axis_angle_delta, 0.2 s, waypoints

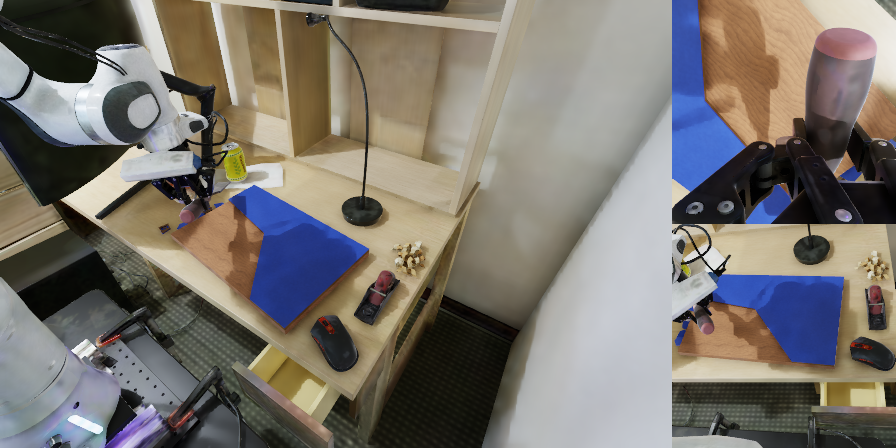R 396 152 141, 9 -4 -100, -62 78 -9, 34. Camera 82 -477 616, 61 44 -65, 58 -82 -1

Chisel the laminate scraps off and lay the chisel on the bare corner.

position: 0.5 1.1 -2.2; rotation: 0.32 -0.15 -0.94 14.5; gripper: 0.0
